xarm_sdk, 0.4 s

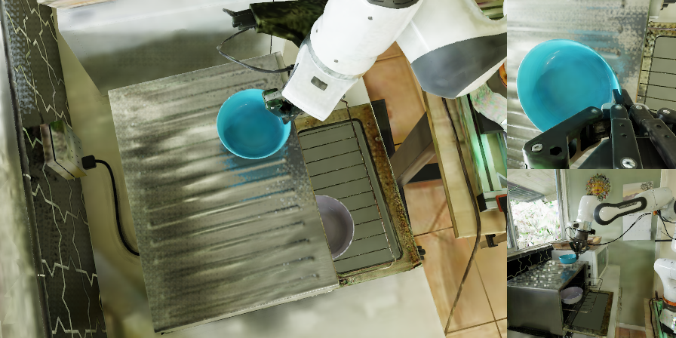R 545 138 320, 27 3 -96, -95 -12 -27, 3. Camera 636 445 1153, -3 -26 -96, -99 12 0
arm.set_servo_cartesian([544.7, 138.2, 319.6, -164.1, -0.1, -82.7])
arm.set_gripper_position(31)

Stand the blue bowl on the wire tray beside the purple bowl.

arm.set_servo_cartesian([526.6, 137.8, 319.7, -164.1, 0.0, -83.0])
arm.set_gripper_position(0)
